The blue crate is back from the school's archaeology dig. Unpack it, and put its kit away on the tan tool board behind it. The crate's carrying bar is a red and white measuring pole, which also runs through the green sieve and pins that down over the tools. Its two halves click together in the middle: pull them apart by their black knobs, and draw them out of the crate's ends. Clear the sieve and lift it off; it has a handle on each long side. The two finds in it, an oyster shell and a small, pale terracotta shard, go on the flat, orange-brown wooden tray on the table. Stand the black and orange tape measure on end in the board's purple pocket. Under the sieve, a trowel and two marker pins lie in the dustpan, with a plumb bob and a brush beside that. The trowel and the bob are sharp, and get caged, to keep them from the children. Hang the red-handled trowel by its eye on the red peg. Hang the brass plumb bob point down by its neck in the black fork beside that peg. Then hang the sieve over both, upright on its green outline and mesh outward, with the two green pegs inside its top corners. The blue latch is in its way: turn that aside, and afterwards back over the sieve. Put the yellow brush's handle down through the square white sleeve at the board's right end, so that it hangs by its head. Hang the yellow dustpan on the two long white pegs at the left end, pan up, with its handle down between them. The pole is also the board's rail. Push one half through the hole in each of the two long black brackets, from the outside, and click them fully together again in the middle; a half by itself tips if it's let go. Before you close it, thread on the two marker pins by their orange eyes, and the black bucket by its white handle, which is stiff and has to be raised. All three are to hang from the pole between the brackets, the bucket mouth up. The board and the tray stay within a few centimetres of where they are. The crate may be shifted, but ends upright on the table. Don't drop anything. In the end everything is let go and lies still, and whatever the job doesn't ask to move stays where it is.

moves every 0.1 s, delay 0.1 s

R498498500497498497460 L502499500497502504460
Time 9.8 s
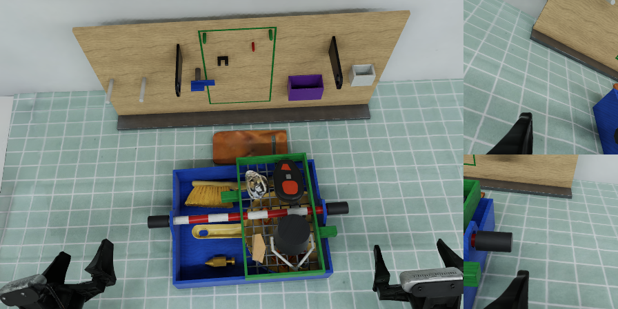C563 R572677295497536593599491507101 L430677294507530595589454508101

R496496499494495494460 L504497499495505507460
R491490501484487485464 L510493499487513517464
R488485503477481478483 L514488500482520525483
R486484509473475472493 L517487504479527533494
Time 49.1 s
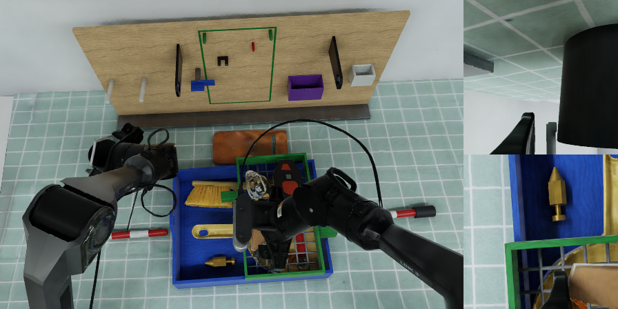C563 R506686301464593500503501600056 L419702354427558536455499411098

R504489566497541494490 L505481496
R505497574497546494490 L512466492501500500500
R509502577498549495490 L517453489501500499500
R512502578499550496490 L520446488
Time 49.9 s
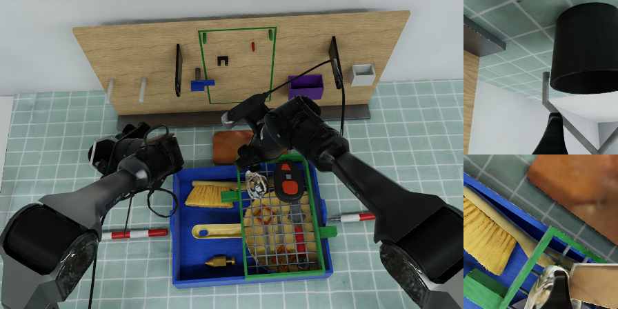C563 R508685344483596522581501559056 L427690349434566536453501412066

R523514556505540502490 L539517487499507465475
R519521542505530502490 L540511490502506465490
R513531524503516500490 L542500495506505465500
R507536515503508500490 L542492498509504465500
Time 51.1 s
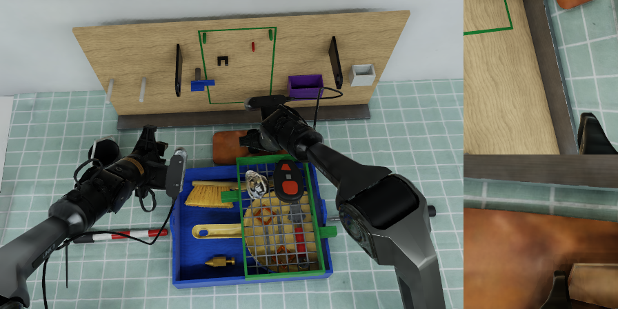C563 R515713365496594534600501510056 L458684347523570568481571433028

R504497504 L474437514529483481500
R504497504 L464436512529480483500
R504497504 L452437505529477486500
R504497504 L444439500529474488500
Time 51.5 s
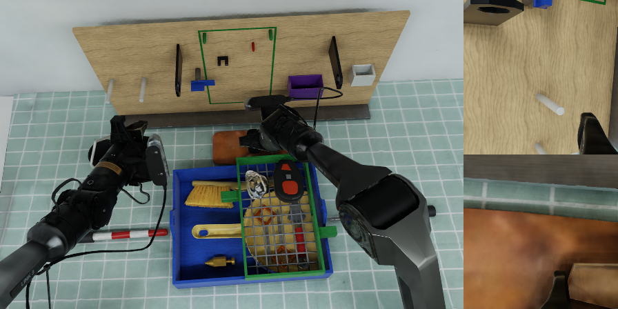C563 R516713365496594534600501510056 L450668351520542588507589456028

R503498503 L437443492527472491500
R502498503 L432447486526471492500
R501498502 L444458485520477494500
L458469486515483496500
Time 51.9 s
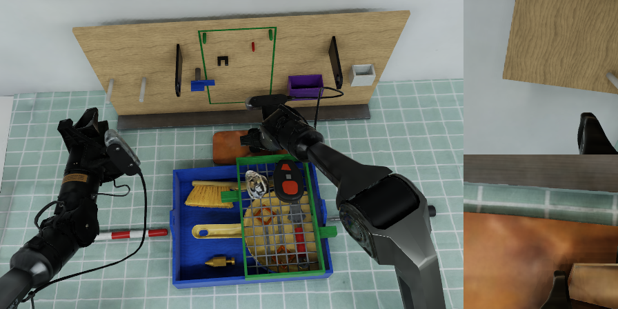C563 R516712365497594534600500509056 L431653349494515599524596486028

L478480491509491498500
L489486495505495498500
L495489498503498498500
L497490499503499499500
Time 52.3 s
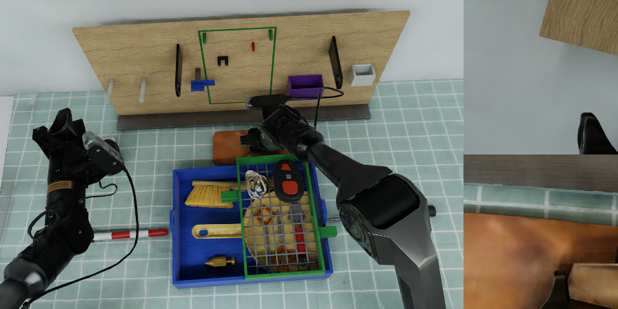C563 R516712365497594534600500509056 L424649347484508598525597496028

L499490499503499499500
L499490499503499499500
L499490499503499499500
L498490499503500498500
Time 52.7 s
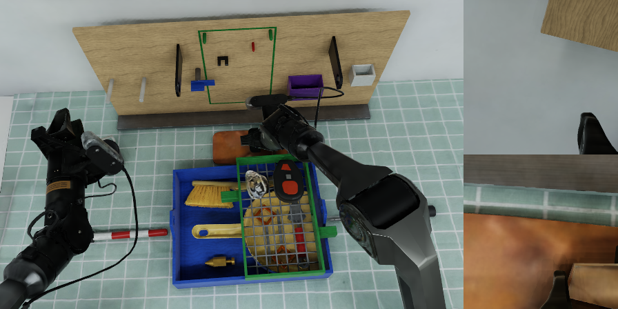C563 R516712365497594534600500509056 L423648346483508598525597497028

L499491500503500498500
L499491500502500498500
R500499500500500500516 L500491500502500498500
R500499500500500500516 L501491500
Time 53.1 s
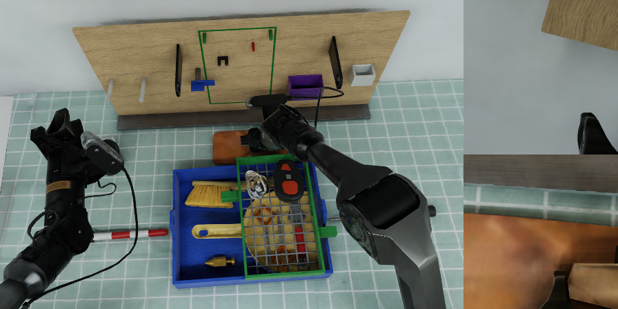C563 R516712365497594534600500509056 L423648346483508598526597497028

R500499500500500500513 L501491500
L500491500
L500491500503500499500
L500491500503500499500
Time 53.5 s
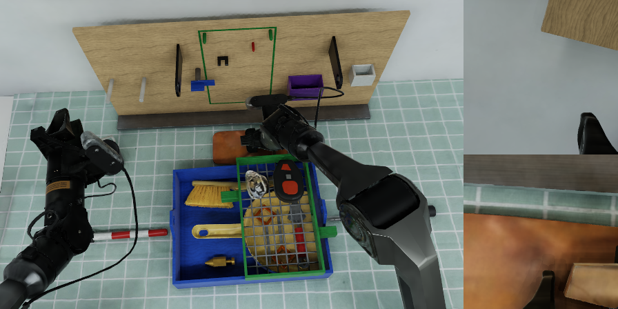C563 R516712365497594534600500509070 L423648346483508598525597497028

L500491500503500498500
R500476500 L500491500503500498500
R501454499 L500491500502500498500
R501436497 L500491500502500498500
R500429496499499500500 L500491500503500498500
R496445481496487498496 L500491500
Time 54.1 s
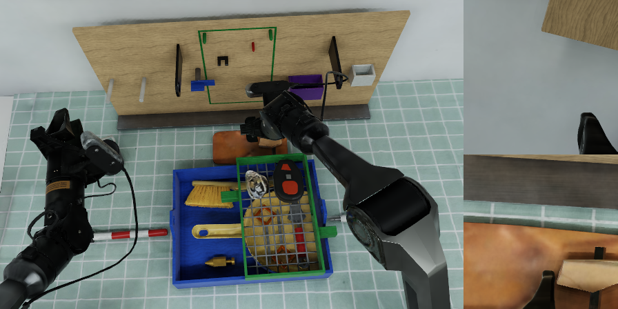C563 R516698366497593536600500508070 L423648346483508598525597497028

R493462467493476494500 L500491500503500498500
R488480450490462492500 L500491500502500498500
R484491440489453491500 L500491500502500498500
R481496431489446492500 L500491500
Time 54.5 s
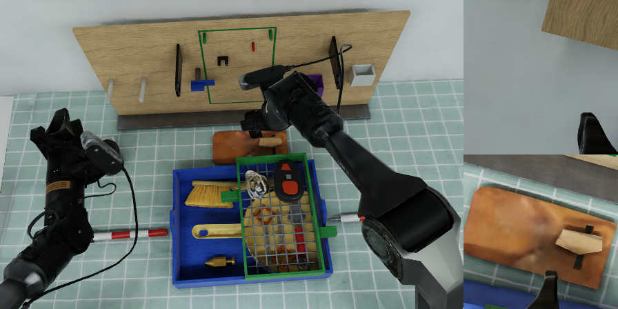C563 R515684358493595530594496534067 L423648346483508598525597497028

R482498429489444494500 L500491500
R485500434491448496500 L500491500
R487502439493453498500 L501491500503500498500
R491513459495470499500 L501491500
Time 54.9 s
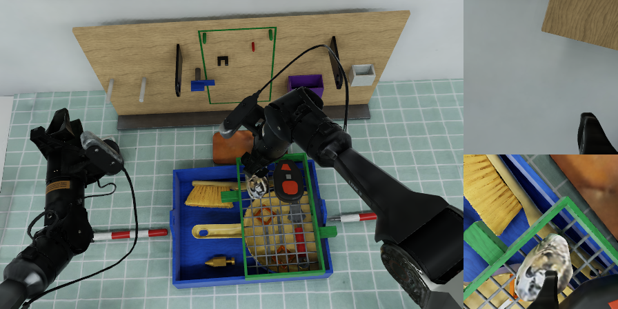C563 R510682340487598516564497577067 L423648346483508598525597497028

R493523477496484500500 L500491500
R495520490497494500500 L500491500
R496512495 L500491500
R496508496 L499491500
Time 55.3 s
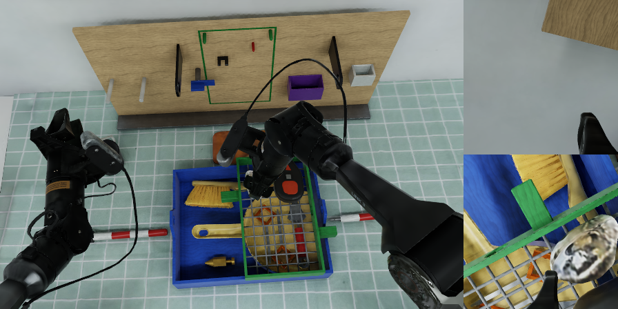C563 R509685331484598508543499590067 L423648346483507598525597497028

R496507495 L500491500
R497507495 L500491500
R497507495 L500491500
R497507495 L500491500
R497507495 L500491500
R497507495 L500491500
R497507495 L500491500
R497506495 L500491500
R498504497 L500492500
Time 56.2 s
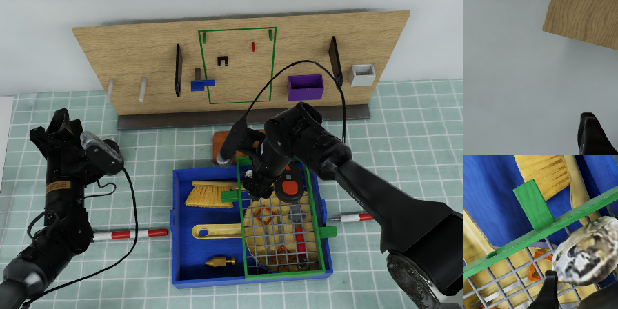C563 R508686331484598507542500591067 L423648346482507598526597498028

R499502498 L500494500
L500495500
L500495500
L500495500
L500495501
L500496501
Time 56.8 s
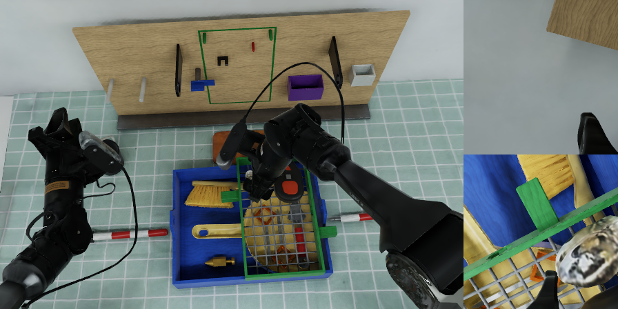C563 R508687331484598507542501591067 L423647346482506598526596499028

L500497501
hold
hold
hold
hold
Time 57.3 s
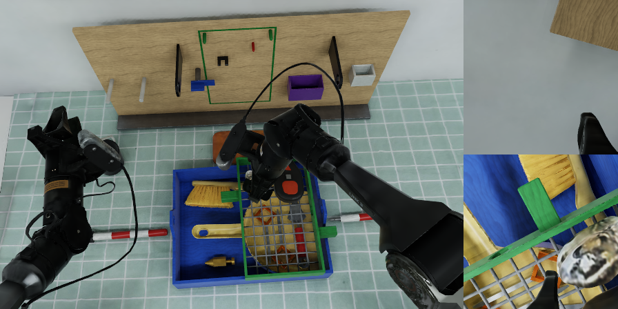C563 R508687330484598507542501591067 L423646346482505598527596499028

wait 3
R497512500
R495524500
R496521500
R498513500
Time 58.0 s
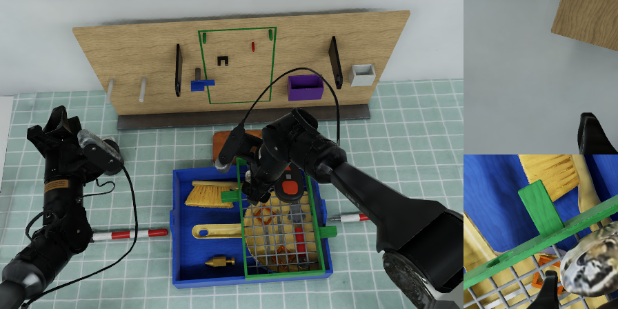C563 R507691330484598507541501591067 L423646346482505598527596500028

R499503501
hold
hold
R499504501
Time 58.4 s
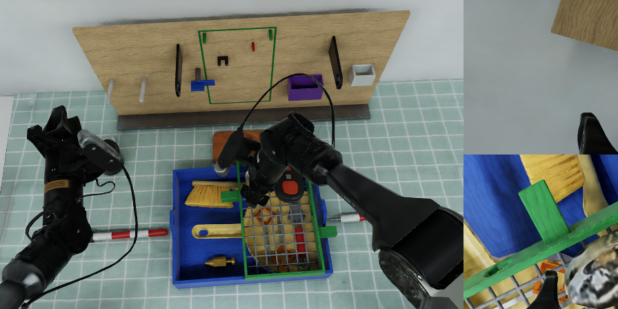C563 R507693330484599506541501591067 L423646346482505598527596500028

R499509501
R499514501500501500500
R499516501
R499512501
